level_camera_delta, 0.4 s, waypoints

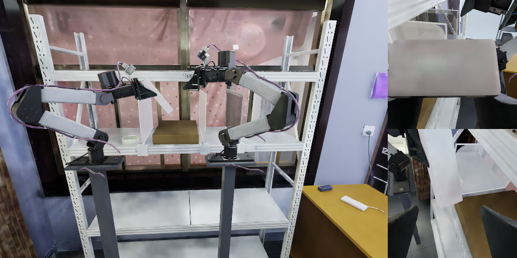R -27 46 883, -97 4 25, 24 -15 96, 86. L -200 87 905, 94 -19 28, 28 0 -96, 62. Camera 405, 0 29 96, 100 0 0

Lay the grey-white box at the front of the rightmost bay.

R468517508499486489501 L526473481507523482460
